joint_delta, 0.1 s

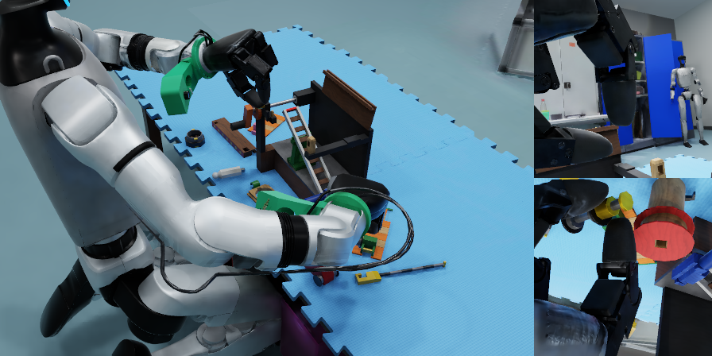R joints -23 -56 25 42 -45 -49 -14, 305 -237 80, 11 9 -99, 64 75 14, 15, tips 7 75 124, 4 99 117, -42 46 51. L joints -42 42 -53 -12 33 -1 21, 292 -46 230, 34 -62 -71, -8 73 -68, 13, tips -4 -78 126, -4 -98 121, -46 -48 60. Camera -94 -681 655, 41 67 -62, 85 -53 0

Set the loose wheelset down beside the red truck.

R510491523543432514454485i500500500m500500500 L500500500500500500500506
